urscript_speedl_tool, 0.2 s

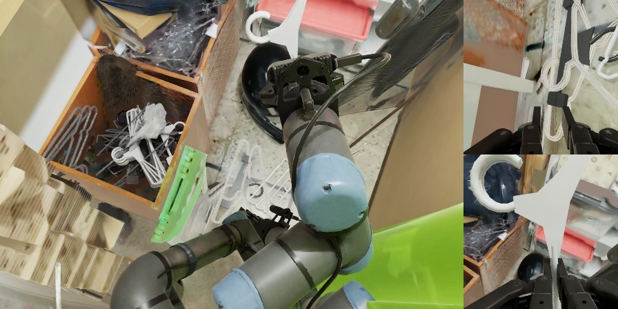R 107 564 349, 1 52 85, 97 -21 12, 7. L 44 1320 252, -50 64 58, 72 68 -14, 23. Camera 1445, 0 94 33, 100 0 0

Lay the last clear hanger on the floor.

speedl(in_tool([0.000, 0.000, 0.000, 0.00, 0.00, 0.00]), a=5) # right
rq_move(255) # right
speedl(in_tool([-0.027, -0.050, -0.034, 0.17, 0.37, 0.57]), a=5) # left
rq_move(189) # left
